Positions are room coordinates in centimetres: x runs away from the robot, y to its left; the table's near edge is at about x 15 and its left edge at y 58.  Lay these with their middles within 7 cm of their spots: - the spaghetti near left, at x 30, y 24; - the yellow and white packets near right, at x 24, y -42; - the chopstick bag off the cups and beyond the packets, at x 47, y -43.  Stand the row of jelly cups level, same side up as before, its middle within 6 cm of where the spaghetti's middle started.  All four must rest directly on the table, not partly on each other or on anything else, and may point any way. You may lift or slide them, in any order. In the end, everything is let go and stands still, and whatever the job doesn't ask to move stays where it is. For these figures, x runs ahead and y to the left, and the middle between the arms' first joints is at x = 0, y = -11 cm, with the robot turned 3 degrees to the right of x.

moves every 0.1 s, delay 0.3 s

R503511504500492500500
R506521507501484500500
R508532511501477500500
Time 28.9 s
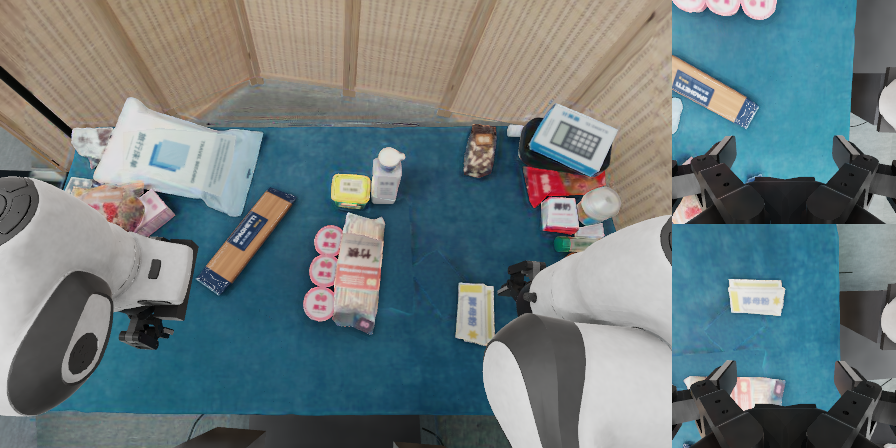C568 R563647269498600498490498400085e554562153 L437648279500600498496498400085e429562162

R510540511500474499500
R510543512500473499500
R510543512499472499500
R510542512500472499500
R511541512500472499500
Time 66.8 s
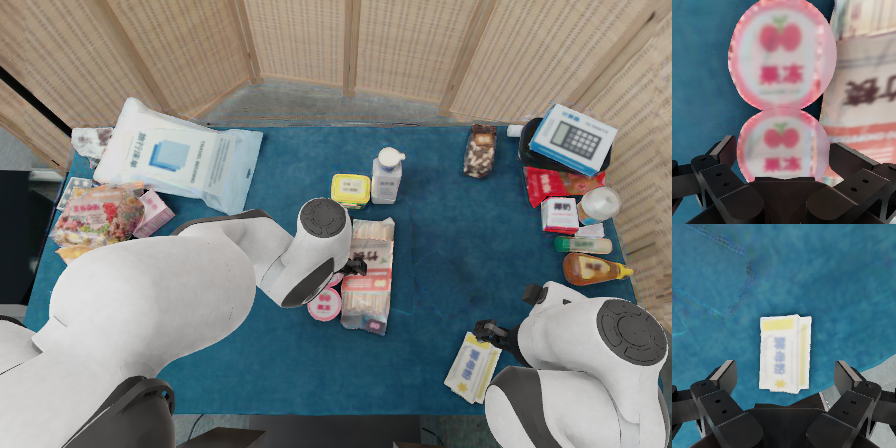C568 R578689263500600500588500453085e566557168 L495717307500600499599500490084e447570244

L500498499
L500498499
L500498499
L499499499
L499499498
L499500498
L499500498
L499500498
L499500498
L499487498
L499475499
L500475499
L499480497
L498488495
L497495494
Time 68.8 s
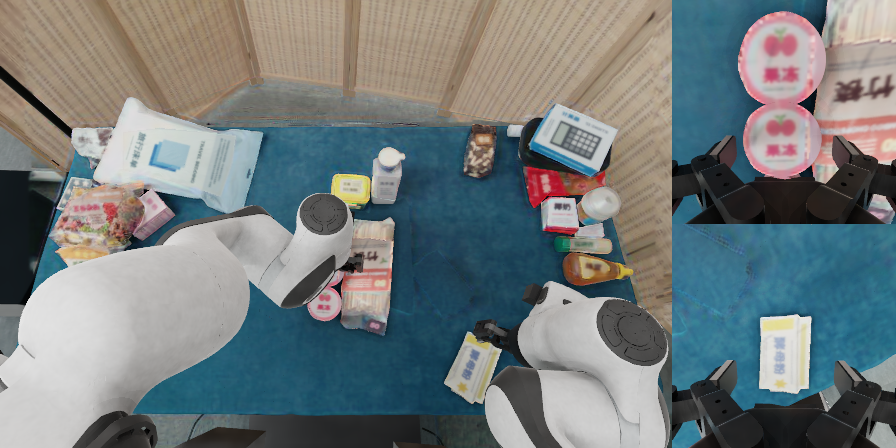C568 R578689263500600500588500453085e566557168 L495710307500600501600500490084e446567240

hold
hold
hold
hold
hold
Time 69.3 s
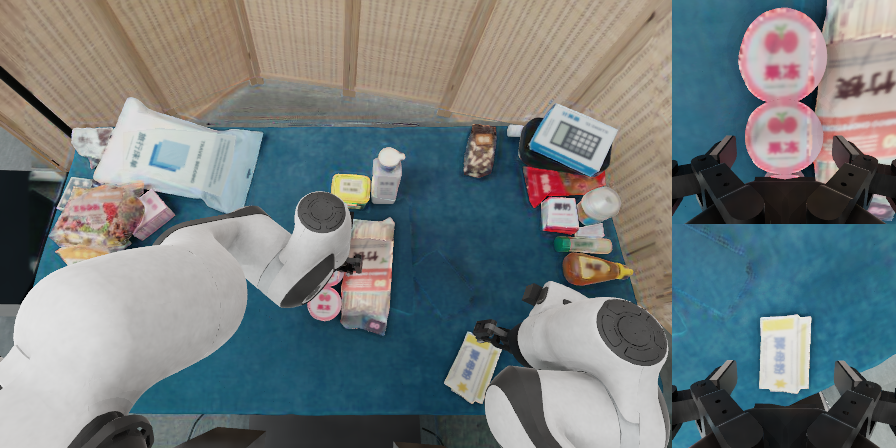C568 R578689263500600500588500453085e566557168 L495710307500600500599500489084e446567240

L500503501
L500506502
L500507502
L500509502
L500510503
L500511503
L500513503
L501514504
L501516504
L501517505
L502517505
L503514506
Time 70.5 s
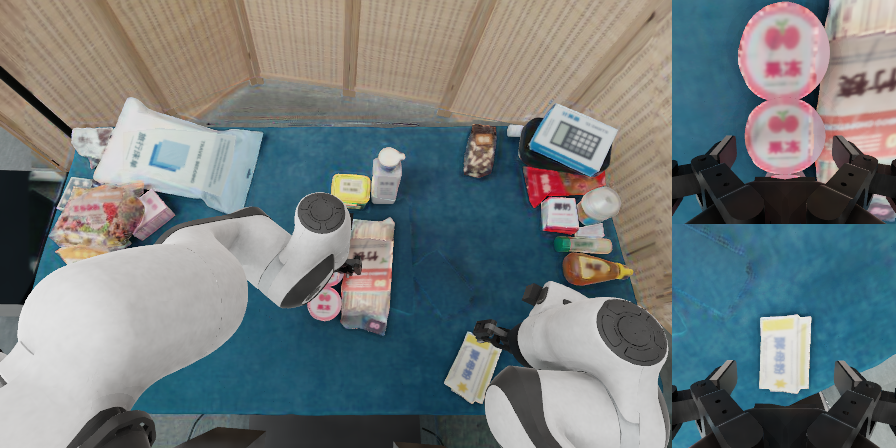C568 R578689263500600500588500453085e566557168 L494712306500600498599500489084e446567240

L504512507
L505510508503500499500
L505509509503501499500
L505508509503501499500
L505508509503501500500
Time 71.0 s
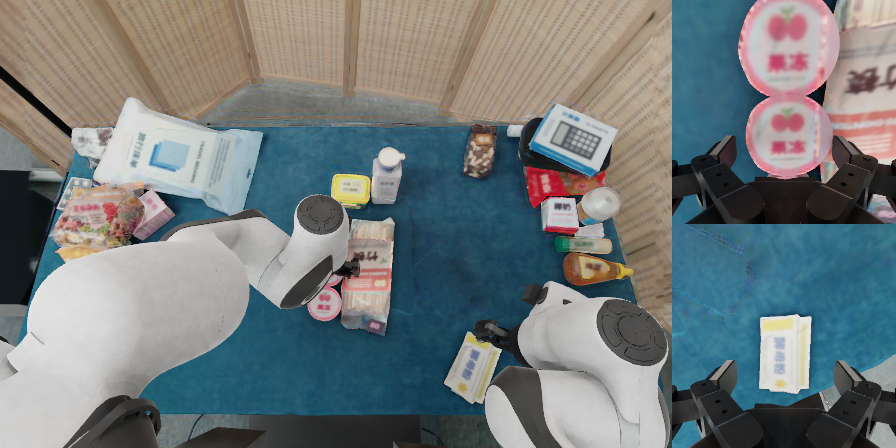C568 R578689263500600500588500453085e566557168 L493714305500600497599500490084e446568242

L504508507
L504507504
L503504502
hold
hold
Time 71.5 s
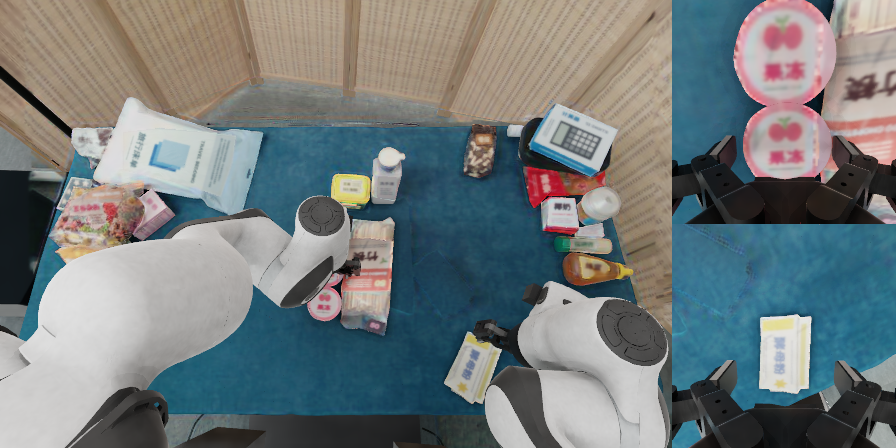C568 R578689263500600500588500453085e566557168 L494715307500600499599500488084e447569243

L499497500
L499497500
L498498499
L498498499
L498498499
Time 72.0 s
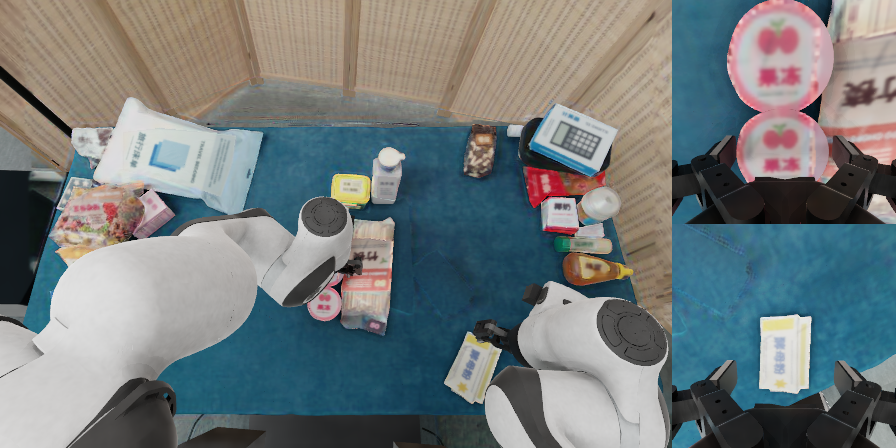C568 R578689263500600500588500453085e566557168 L495717307500600499599500489084e447570244

L499498499
L499498499
L499498499
L499498499
L499498498
L499498498
L499499498
L498500497
L498500497
L498500497
L499500498
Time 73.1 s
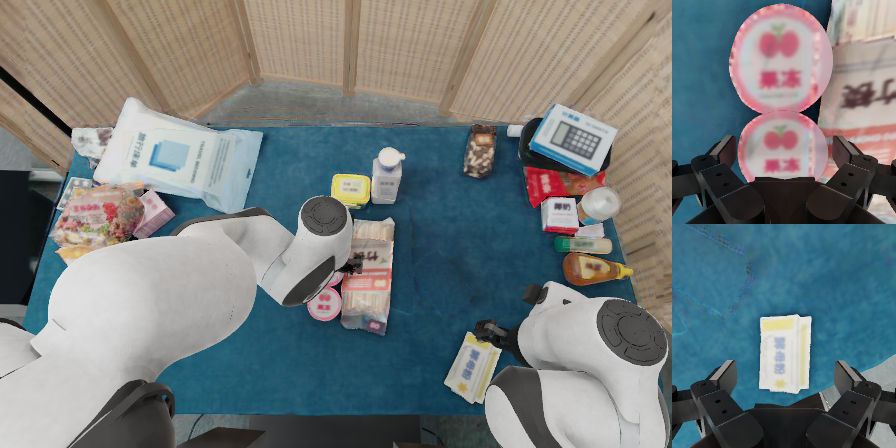C568 R578689263500600500588500453085e566557168 L495716308500600500599500489084e447570244

hold
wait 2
L500500500500500500460
L500500500500500500460
L500500500500500500460
L500500500500500500460
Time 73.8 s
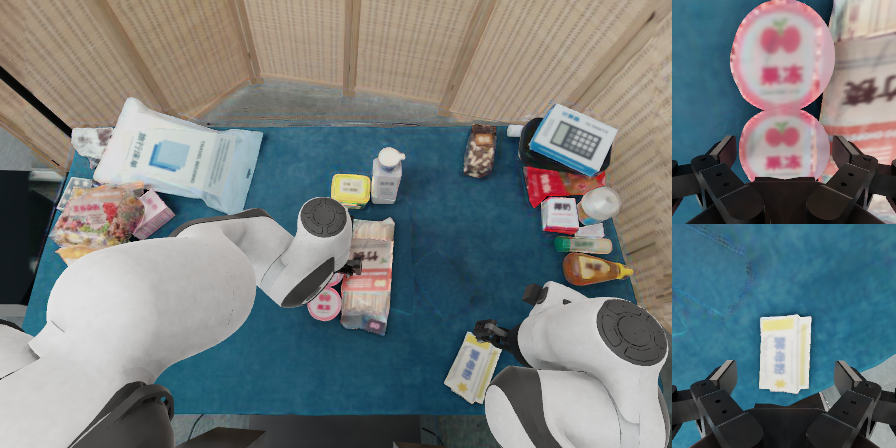C568 R578689263500600500588500453085e566557168 L495716307500600500599500489082e447570244

L500500500500500500460
L500500500500500500460
hold
hold
hold
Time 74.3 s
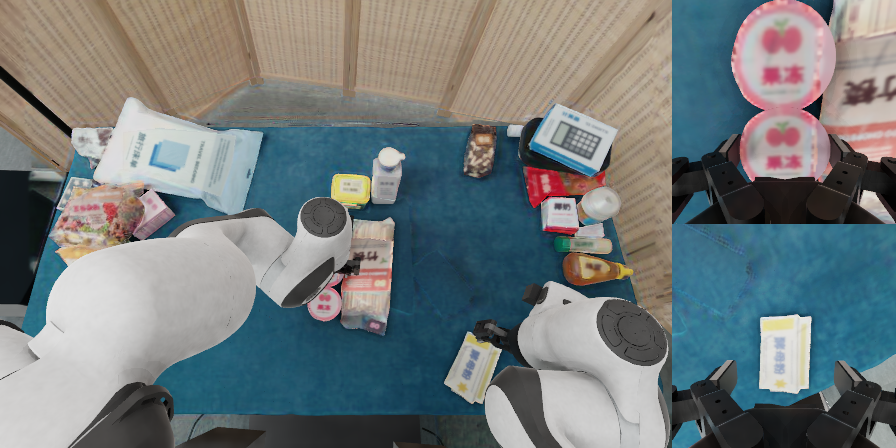C568 R578689263500600500588500453085e566557168 L494716307500600500599500489074e447570243

hold
L500492500
L500484500
L484473507
L468463515500501499490
L456466521
L450474522500503498490
L451484520500504499490
L455492518499505498490
L458496518499505498490
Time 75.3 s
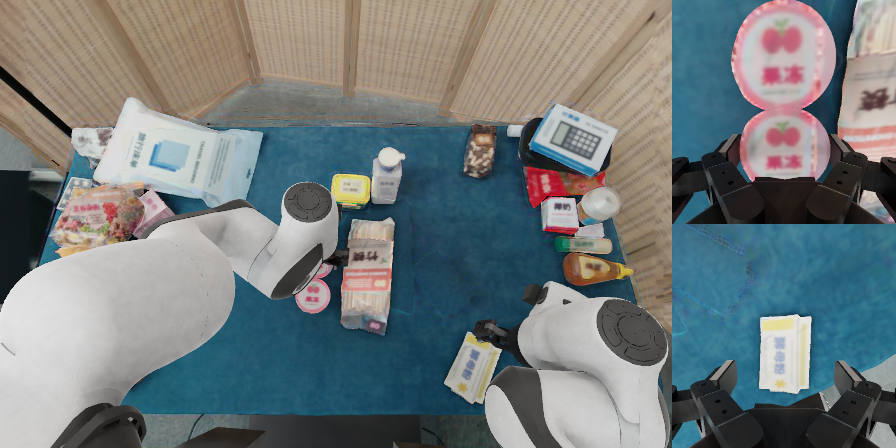C568 R578689263500600500588500453085e566557168 L486709312499600500599501489074e444567240

L460497519499505498490
L459499521500505498490
L459500523500505498490
L462501524500504498490
L474501521500503498490
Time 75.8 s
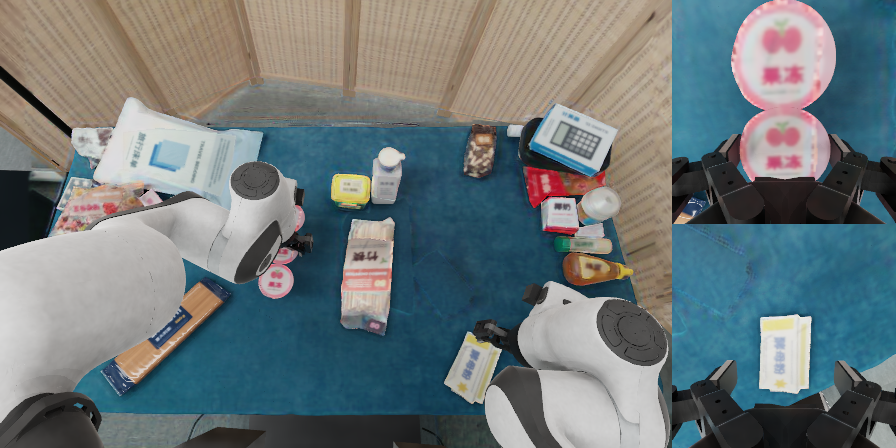C568 R578689263500600500588500453085e566557168 L467707318498600500599502485074e437565239

L482507520500503498490
L488512518500503497490
L491515518500502497490
L492515518500502497490
L495515517501502497490
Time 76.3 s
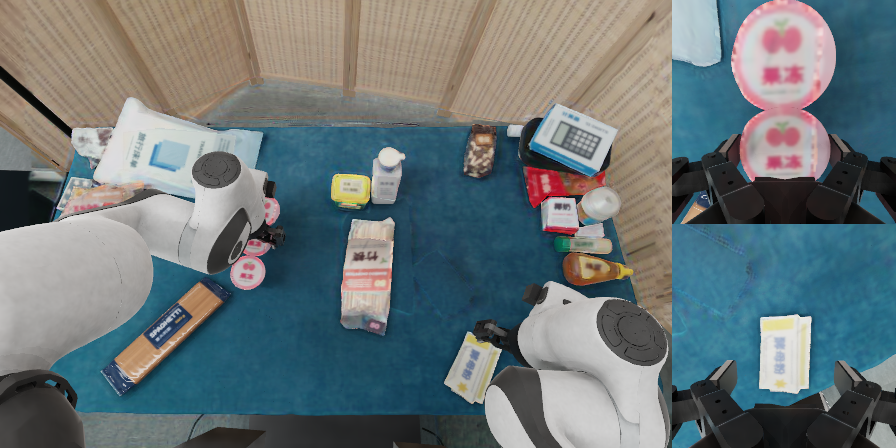C568 R578689263500600500588500453085e566557168 L454707322498600500598502483074e434566240

L499514516501502497490
L502514515502502497490
L503511515502502497490
L502511516503502498490
L502511516503502498490
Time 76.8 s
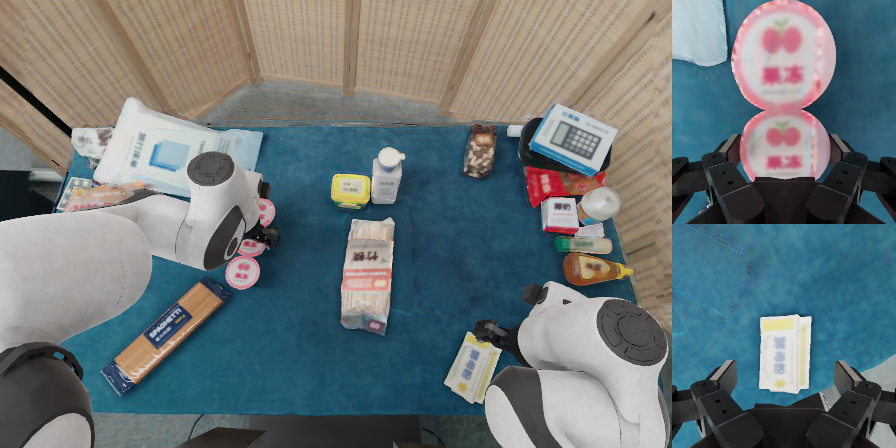C568 R578689263500600500588500453085e566557168 L451711323498600497598502482074e433568243

L502511516503502498490
L502510515503502498490
L502508515503502498490
L502506515503502499490
L502504515503502499490
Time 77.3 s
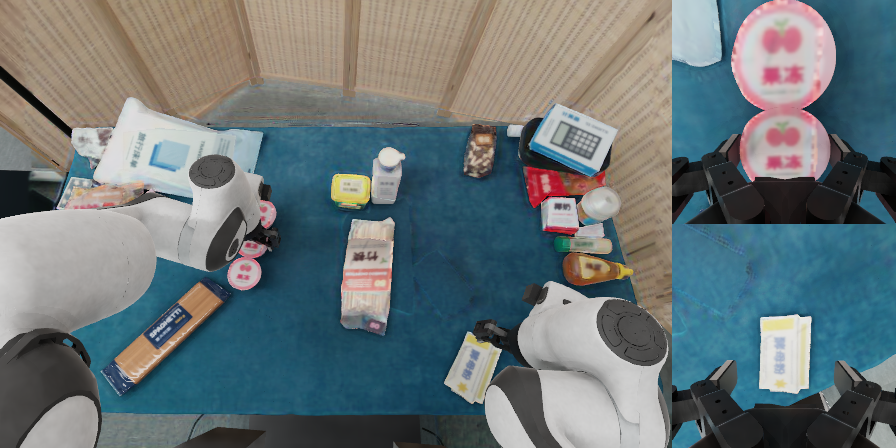C568 R578689263500600500588500453085e566557168 L451714323499600497598501482074e432569245

L502503515503502499490
L502503515503502499490
L501504512502502499490
L501503508
L500502504
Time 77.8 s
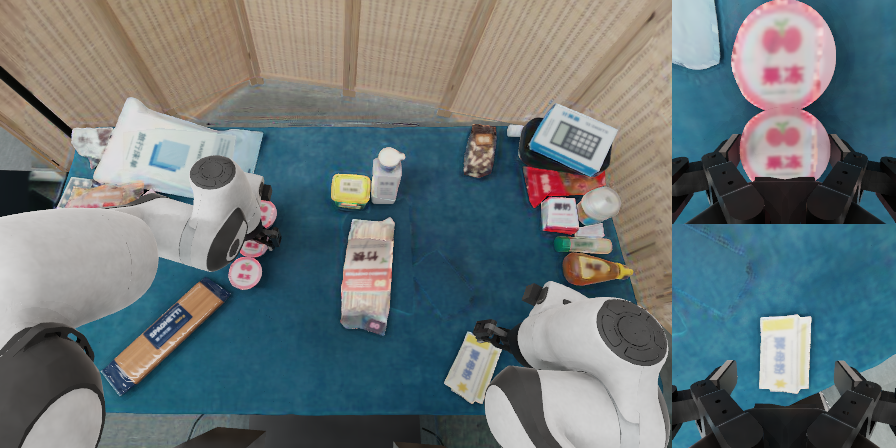C568 R578689263500600500588500453085e566557168 L451715324499600498598500482074e432570246

hold
hold
hold
hold
R491509508500504500500 L500501499500500500514
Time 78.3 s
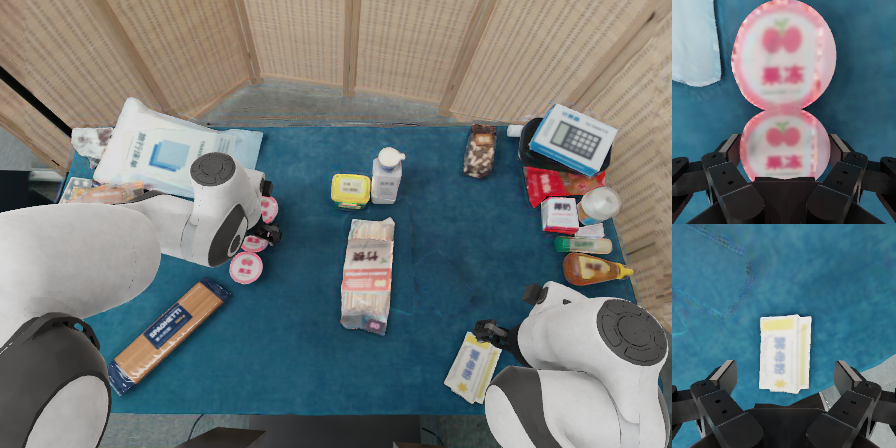C568 R578689263500600500588500453085e566557169 L451716327500600499598500480074e432571248

R482518516500508500500 L500500499500500500511
R476526522500511500500 L500500499500500500511
R469527528499516499500 L500492499500500500506
R466526532498520499500 L500484498
R474519528497517498500 L500483498
R474513532497517498500 L500472497
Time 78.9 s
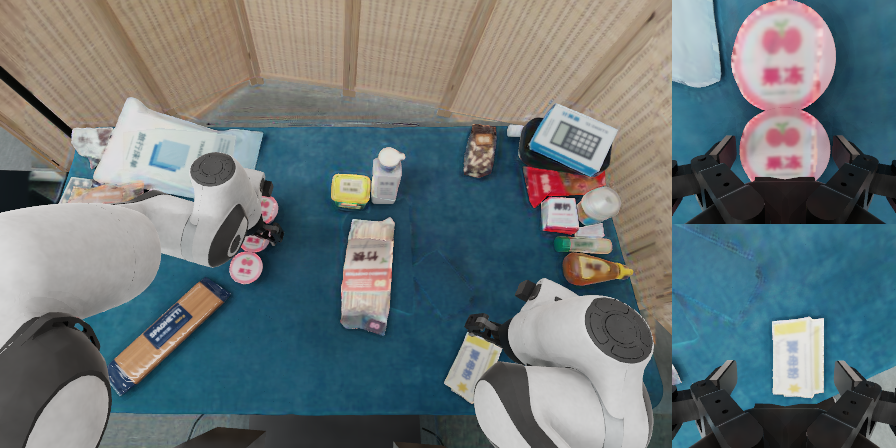C568 R573691266499600502585502447085e565556174 L451716327500600500598500480085e432571248

R472509535498519498500 L500463494
R475506532499517499500 L500463491
R472506533499517499500 L499457486497499500500
R471506533499518499500 L498452482497499499500
R470505533499518498500 L497451478497499499500
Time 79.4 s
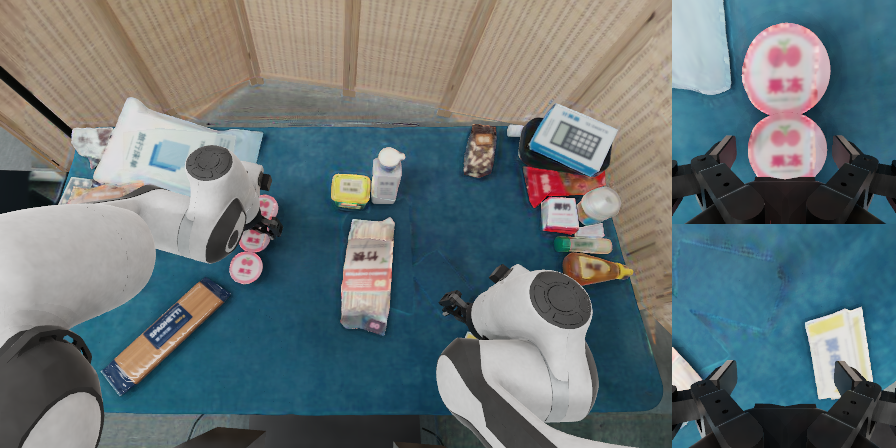C568 R562696275499600501572502431085e562554189 L451710330500600502598501480084e433569245

R468506535499519498500 L493454467497499499500
R467506535498519499500 L489458457497499500500
R468507534498519499500 L487463451497499500500
R468507534498519499500 L485467446497499500500
R467508534497519498500 L484469442497499500500
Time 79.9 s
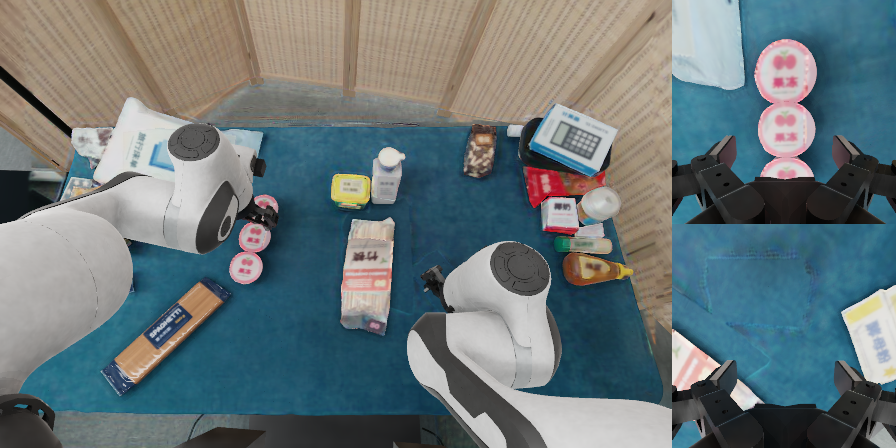C568 R552695284499600502556502417085e558554198 L451695328500600503598500480084e433562234

R467508533497519499500 L484472442497499500500
R466509532497519499500 L483472441497499500500
R466509532497519499500 L483472441
R467509531496519498500 L483473442
R468511530496519498500 L483473442
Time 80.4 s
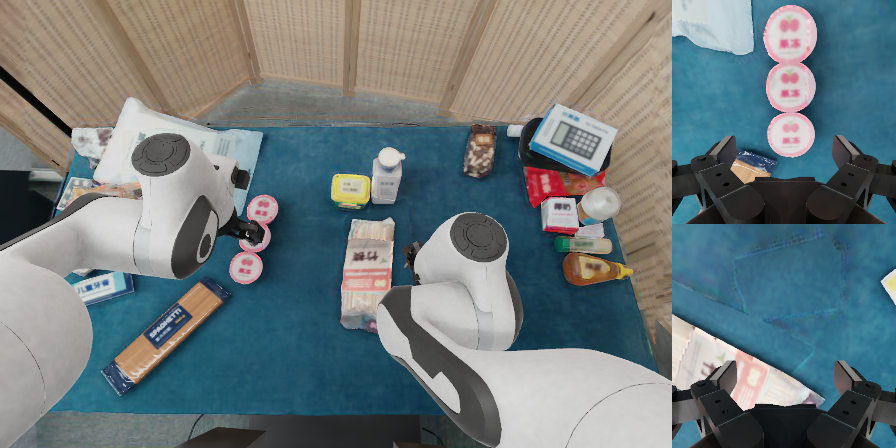C568 R541695295499600503537503407085e554556207 L446684315500600502598500480084e434556216

R470512529497519499500 L483473442
R472513526497518499500 L484475444
R479512520497513498500 L488481454
R481514518497509498500 L490485459
R481515517497506498500 L492488463
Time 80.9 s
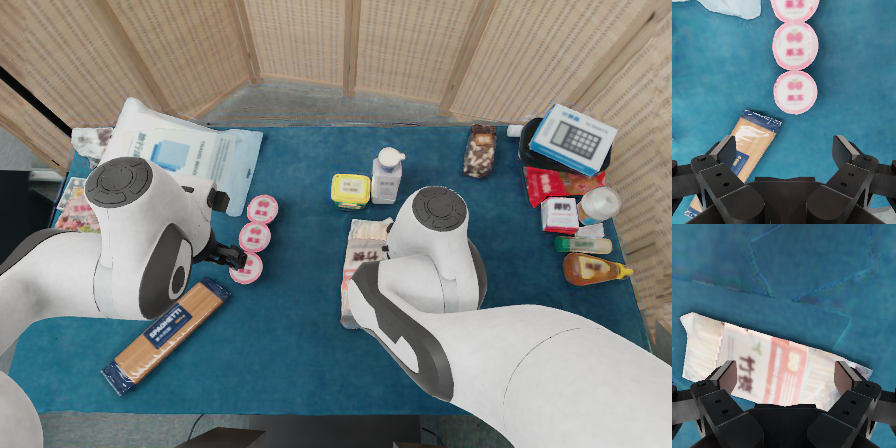C568 R530697305498600503516503401085e549559216 L441675301500600501598501480084e435554197

R482515516497504498500 L493491465
R482514515497503498500 L494492468
R484513514497503499500 L495493471
R486512512498503499500 L496495473
R488511511498503498500 L497496475
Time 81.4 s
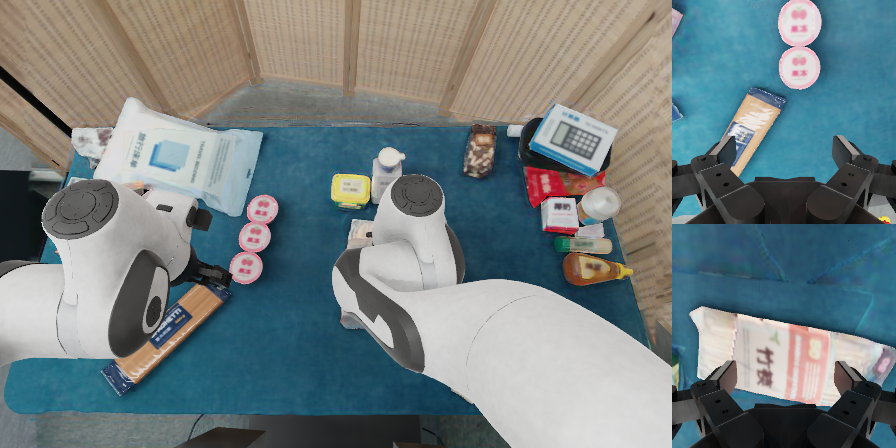C568 R525700310499600502508502400085e545562222 L438669291499600502598501480084e436555182

R488511510498502498500 L498497476
R488510509498502498500 L498497476
R488510509498502498500 L498497477
R490508507498502498500 L499499480
R492507505498502498500 L499500482
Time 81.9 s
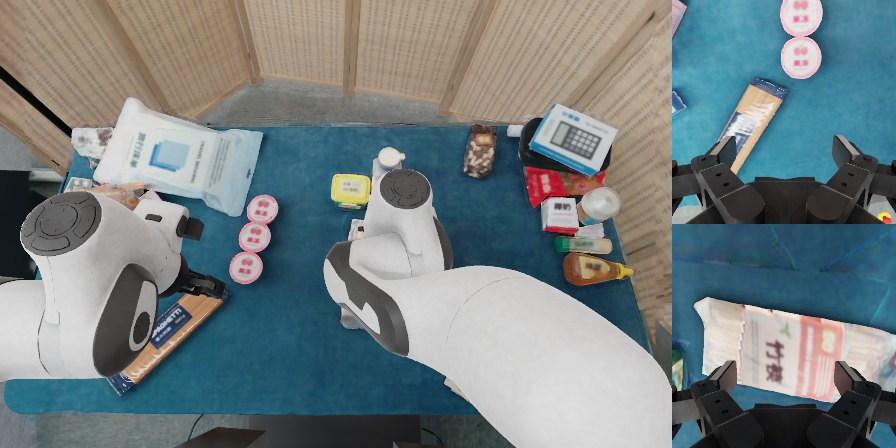C568 R521702313499600502507502400085e543564226 L436666287499600502598501480084e436557176

R494506504498502499500 L500501484497499499500
R495506503498502499500 L500502485497499499500
R495505503498502499500 L501503485497499499500
R495505502498502498500 L501503486497499499500
R496504502 L500502488
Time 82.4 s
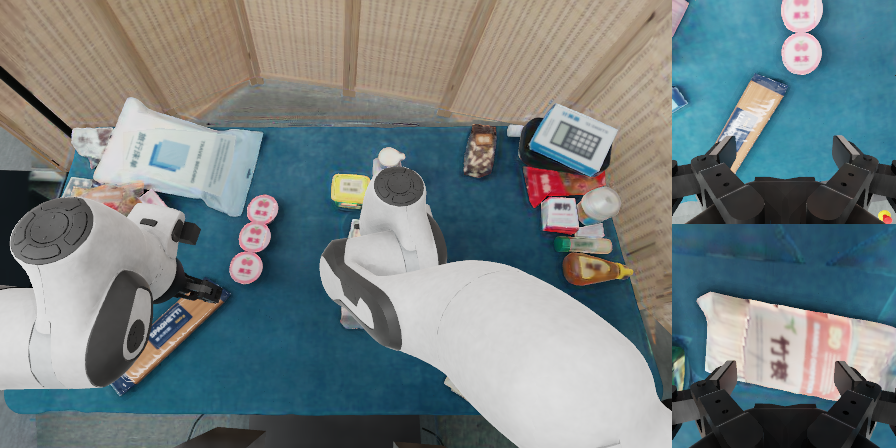C568 R520703315499600502507502400085e542565228 L435665286499600502598502480084e436558173

R499502501 L500501492
R503501501 L499500496
R505499501
R505498500
R503498500
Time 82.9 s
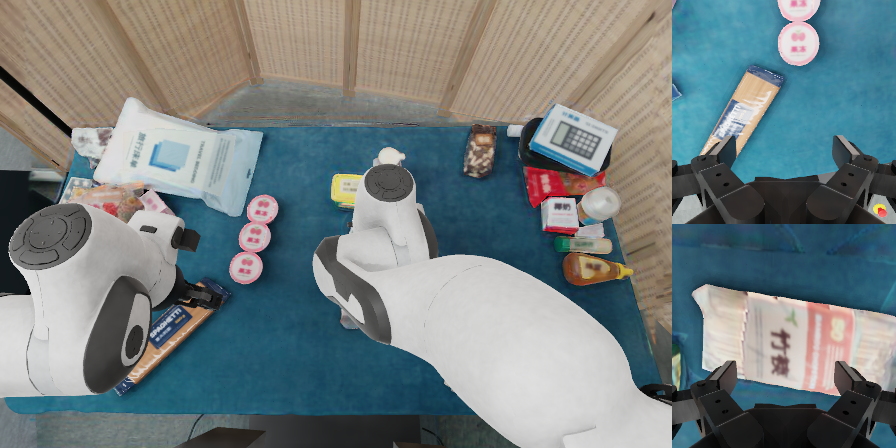C568 R518704315500600500505500400085e541566229 L436666282500600500598500481084e437558171

R501498499
R500499499
R500499499
R500499499
R500499499
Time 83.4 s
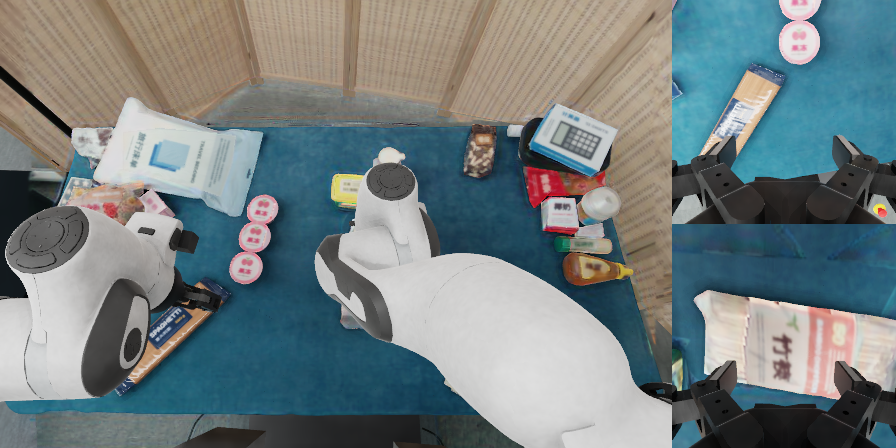C568 R519705315500600500505500400085e541566229 L435665282500600500598500481084e437559170

R500499499
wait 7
L500499502
L500499502
L500499501
hold
hold
hold
hold
hold
hold
R499508500
R499517500499500500500
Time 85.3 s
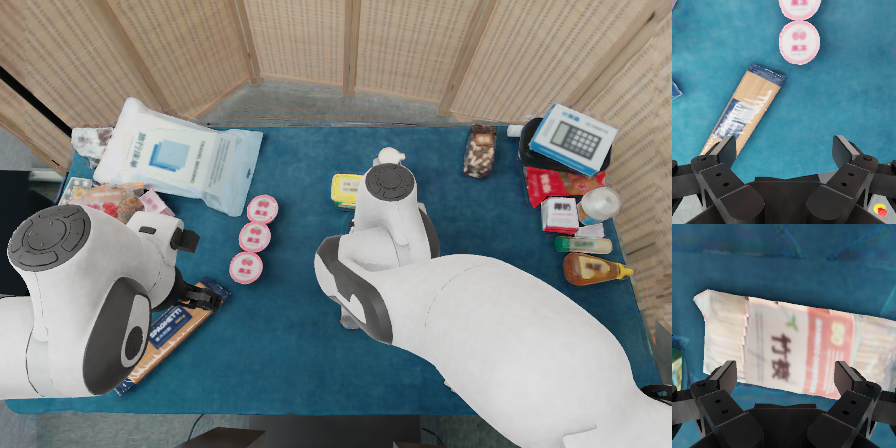C568 R519704315501600500505500400085e540566229 L436666282500600500598500481084e437558171

R498525500
R498531502
R497528505
R497527507
R496524508
R496518509
R495517510
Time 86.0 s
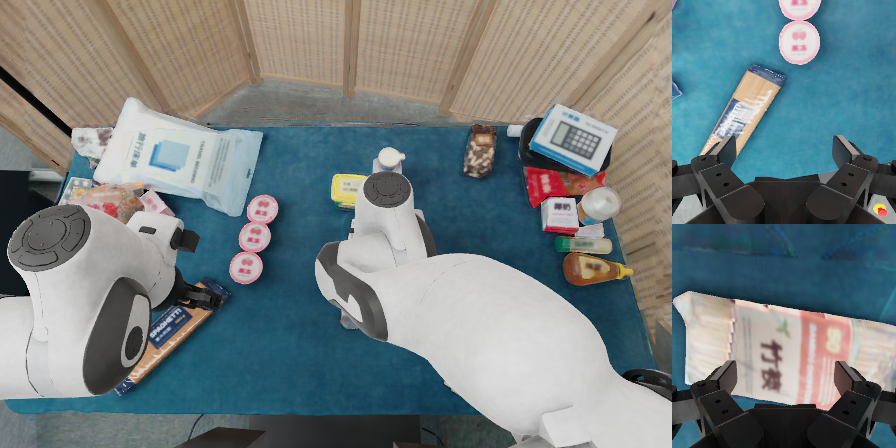C568 R519710313502600497505497400085e539568232 L436666282500600500598500481084e437558171

R495516510502501503500
R495515510502501503500
R496516510501501503500
R496517510
R496514511
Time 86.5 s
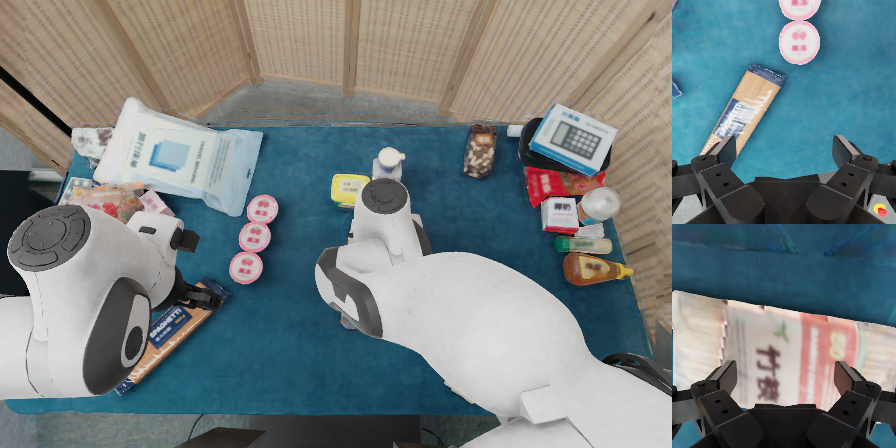C568 R519714312502600498506497400085e538570234 L436666282500600500598500481084e437558171

R496515512502500503500
R496515512502500503500
R496514511502500503500
R497512511
R497511511
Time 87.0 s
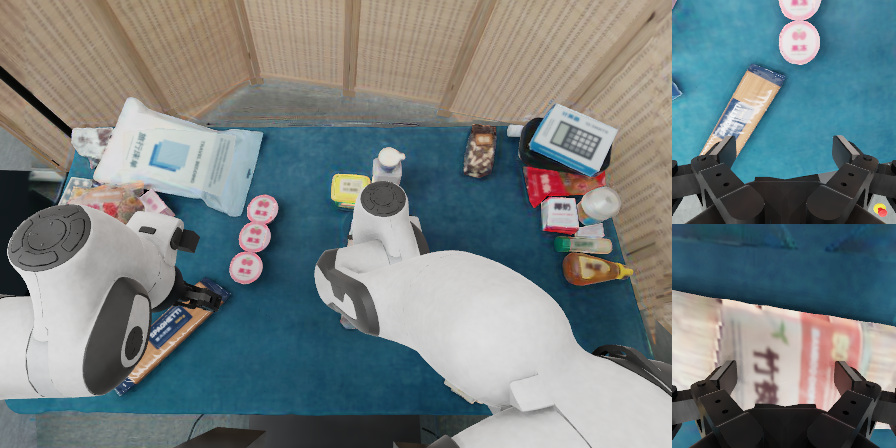C568 R519717312502600497505497400085e538571235 L436666282500600500598500481084e437558171

R497511511
R497511511
R497511511
R498510510
R498509508
R499509507
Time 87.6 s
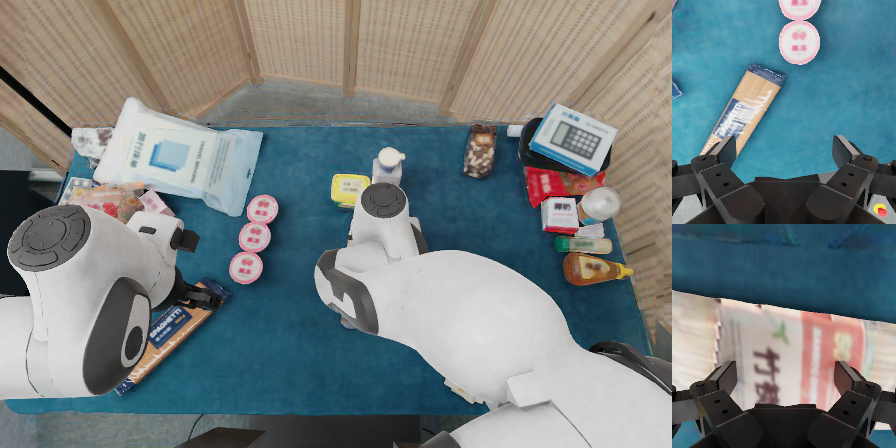C568 R519717313501600498505498400085e537572236 L436666282500600500598500481084e437558171

R499508506
R504508494
R508507482500500500500
R521508478500503500500
R533508475500506500500
R545509476498508500500
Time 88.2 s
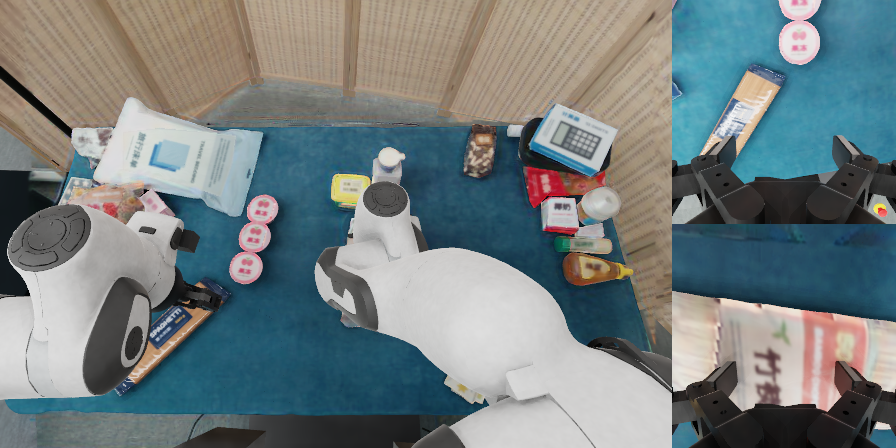C568 R519718314500600499505499400085e538572237 L436666282500600500598500481084e437558171

R553509479498510499500
R557509483497511499500
R558509487497511499500
R556509491498511499500
R554509494498510499500
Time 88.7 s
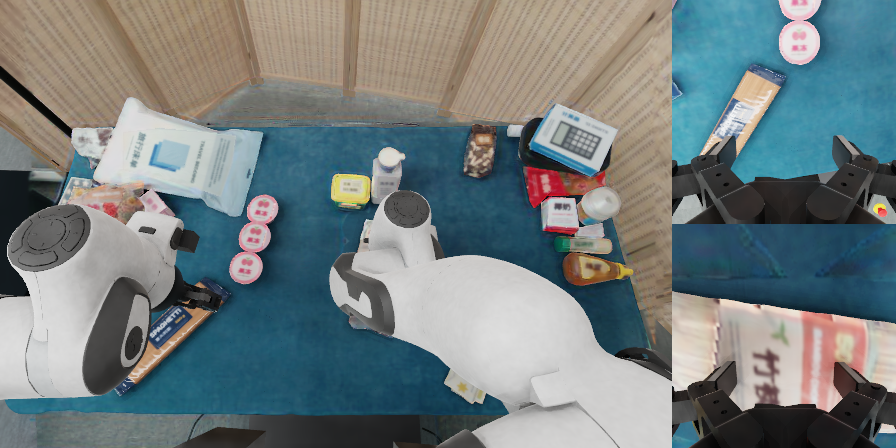C568 R527718311499600501496501400085e541570236 L435666282500600500598500481084e437558171

R552509497498509499500
R551509499498509499500
R551509501498509499500
R550509504498508499500
R549509506498507499500
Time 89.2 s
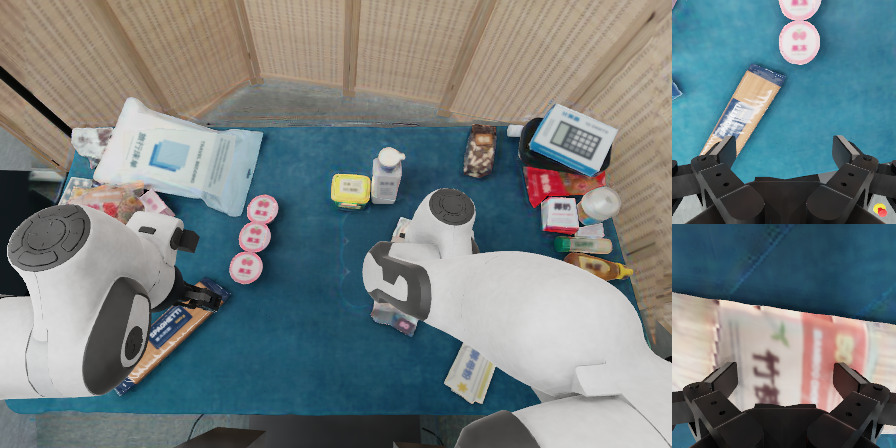C568 R544718312499600500482500402085e546570236 L435666282500600500598500481084e437558171

R548510508498507500500
R545510509497506500500
R541510508497505500500
R535510507497504500500
R525510503497503500500
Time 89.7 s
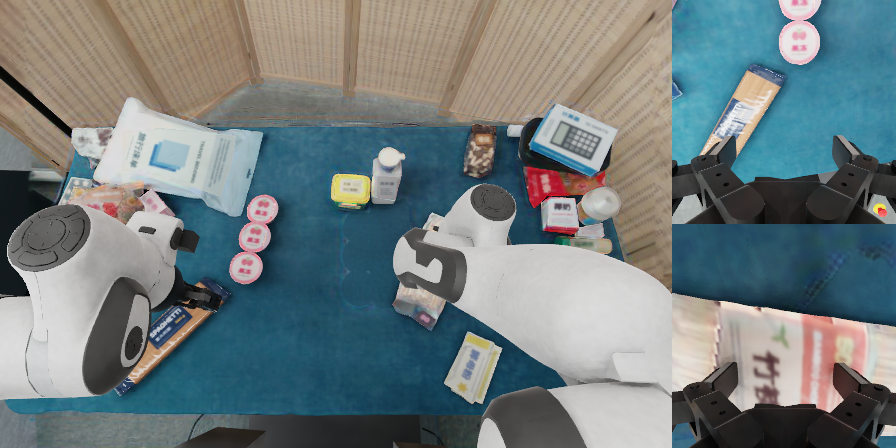C568 R560718315499600502471501404085e551570238 L435666282500600500598500481084e437558171

R520509502497502500500
R518509501497502500500
R518509502497501500500
R519508502497501500500
R519508502497501499500
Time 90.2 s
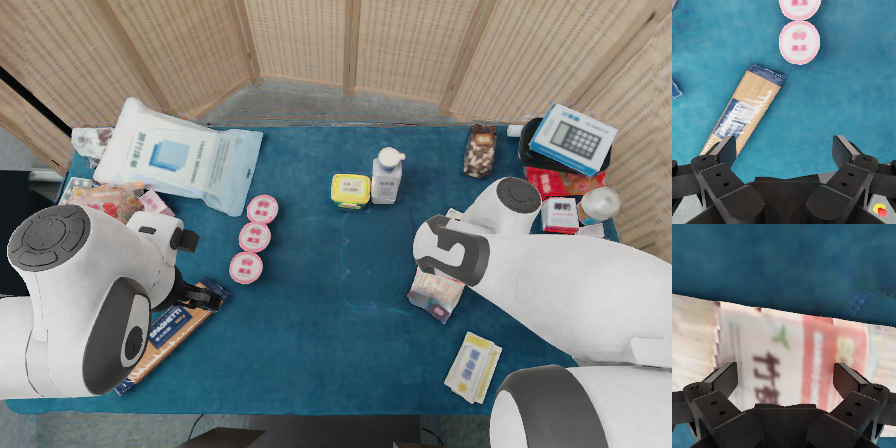C568 R570718318499600501466501406085e554572240 L435666282500600500598500481084e437558171

R519508501497501499500
R518509501497501500500
R516509500
R514508499
R511508498
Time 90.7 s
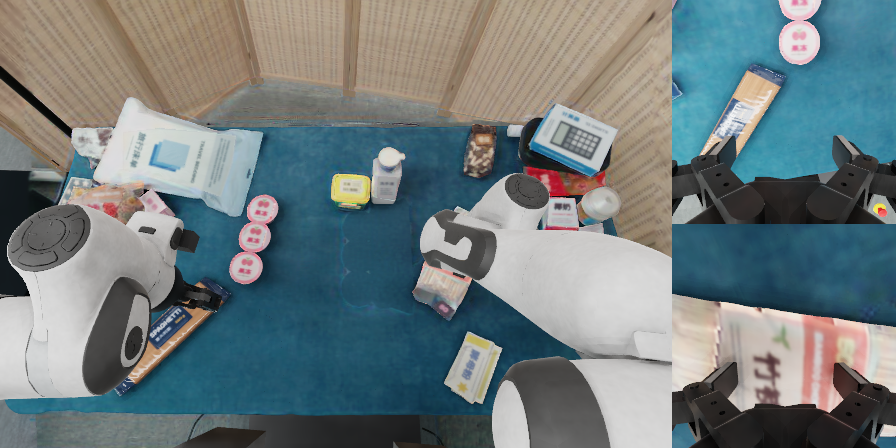C568 R573718320499600501464501407085e555573241 L435666282500600500598500481084e437558171

R509508498
R508508497
R507508497
R507508497
R507508497
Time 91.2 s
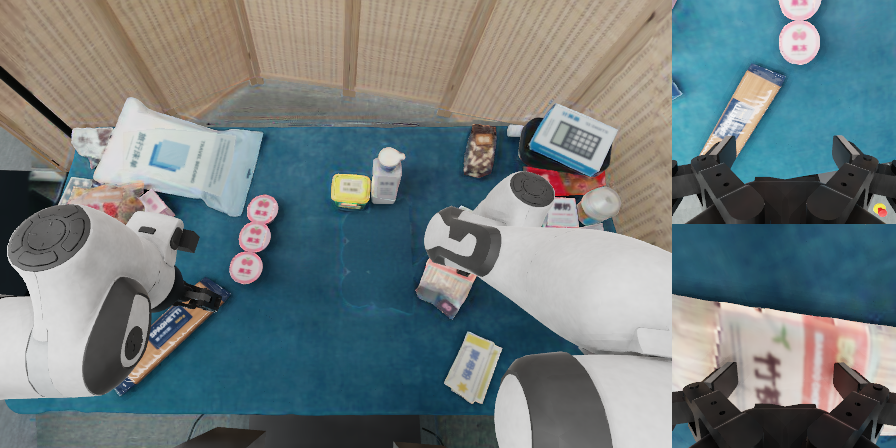C568 R575718320499600501463501407085e556573241 L435666282500600500598500481084e437558171

R507508497
R507499497
R507490497
R507475497
R507461497
R505445492
R502433487
R498430474
R496432460
R495440445
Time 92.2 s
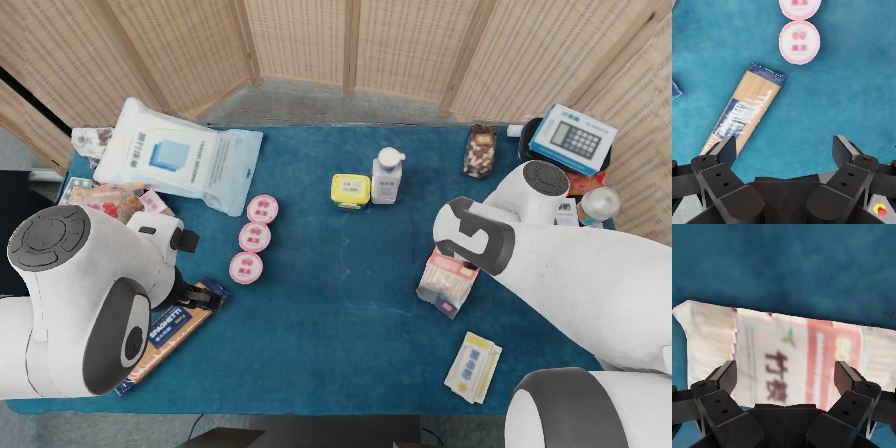C568 R578710321499600500463500407085e556570237 L435666282500600500598500481084e437558171

R494446435
R494450430
R493451429
R493452429
R493452430
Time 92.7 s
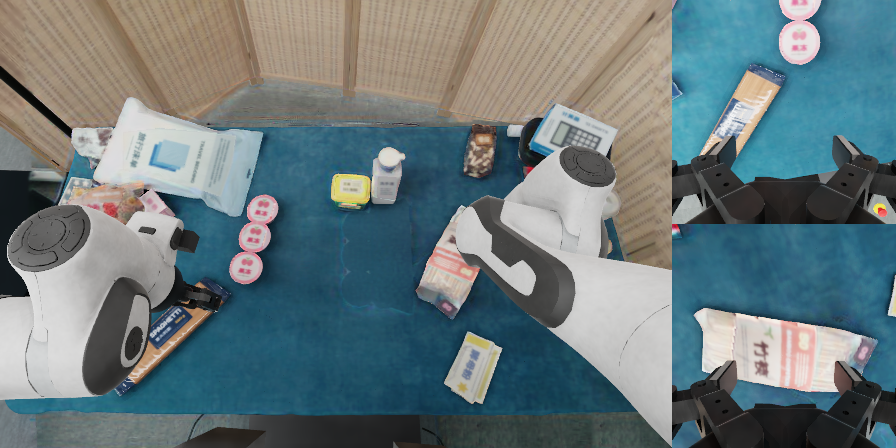C568 R578688311500600499464499407085e559559217 L435666282500600500598500481084e437558171

R494453430
R496453430
R497466446
R497479463
R497492477
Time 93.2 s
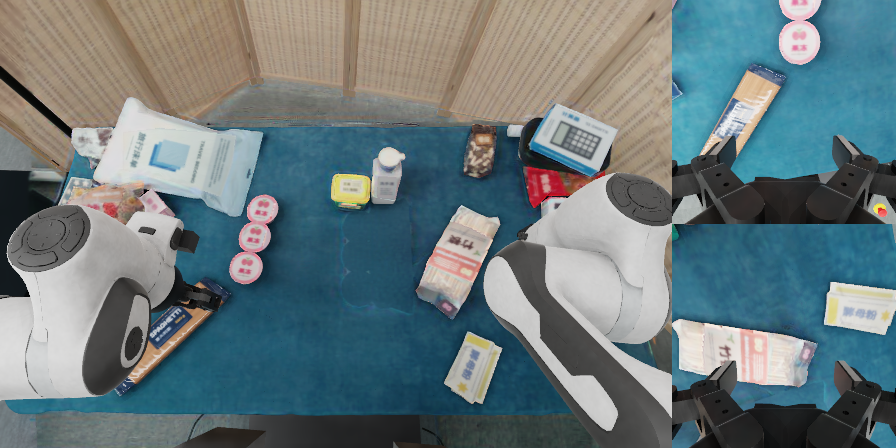C568 R577672291499600498464498407085e563554189 L435666282500600500598500481084e437559170

R498500484
R499503488498501498500
R500502489498501498500
R500500491
R500498494
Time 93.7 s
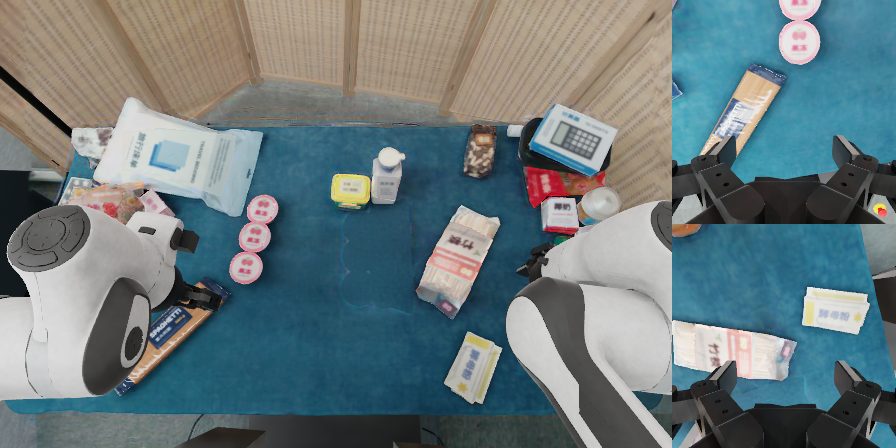C568 R577665282498600500464499407085e564556172 L435666282500600500598500481084e437559170

R500497496
R500498498
hold
hold
hold
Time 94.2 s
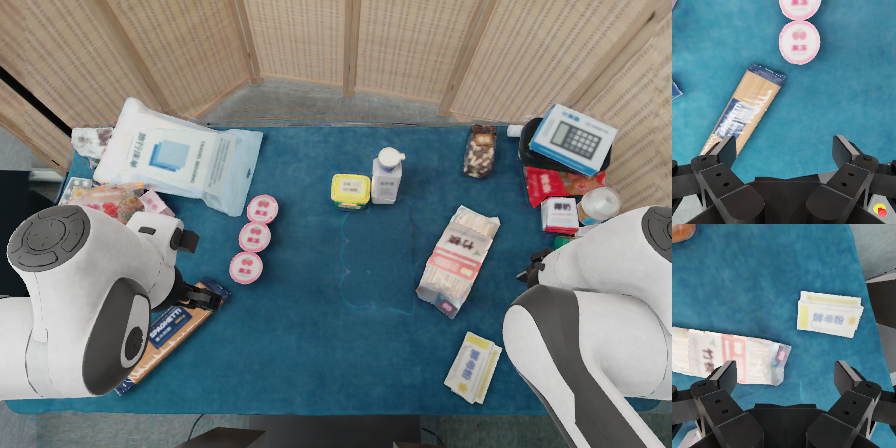C568 R577665280499600499463499407085e564556171 L435666282500600500598500481084e437559170

hold
hold
hold
hold
hold
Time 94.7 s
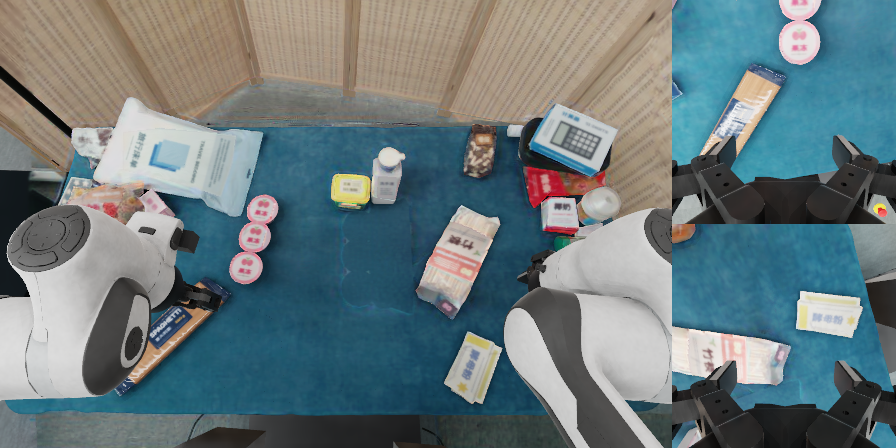C568 R577665279499600499463499407085e564556170 L435666282500600500598500481084e437559170

hold
hold
hold
hold
hold
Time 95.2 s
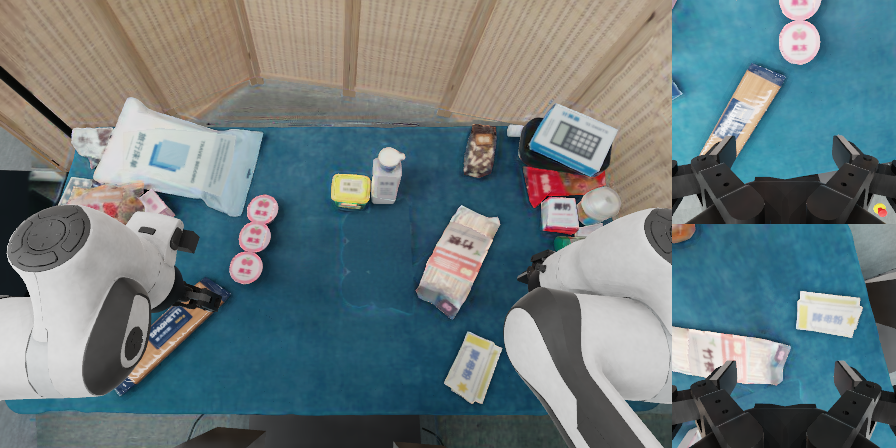C568 R577665279499600499463499407085e564556170 L435666282500600500598500481084e437559170

hold
hold
hold
hold
R500499502
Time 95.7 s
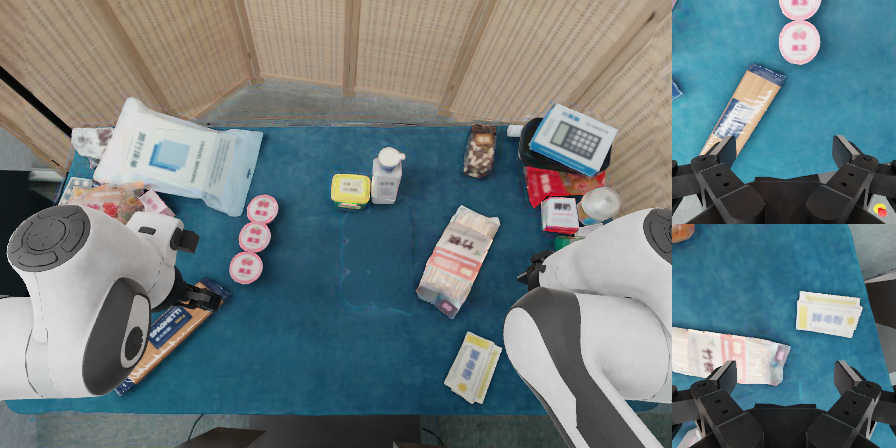C568 R577665279499600499463499407085e564556170 L435666282500600500598500481084e437559170

R500499502
R500499502
R500499502
done
